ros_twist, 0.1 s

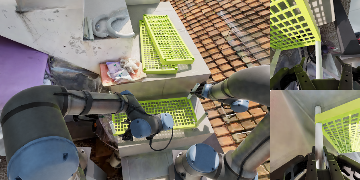R 439 -391 160, 26 72 -64, -94 33 -1, 19. L 167 57 164, 13 70 -70, -99 16 -2, 70. Camera -153 -29 1019, 57 2 -82, 3 -100 0

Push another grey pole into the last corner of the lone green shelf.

right_twist: {linear: {x: 0.001, y: 0.004, z: -0.005}, angular: {x: 0.00, y: 0.00, z: 0.00}}
right_gripper: {position: 0.000}
left_twist: {linear: {x: 0.000, y: 0.000, z: 0.000}, angular: {x: 0.00, y: 0.00, z: 0.00}}
left_gripper: {position: 0.070}
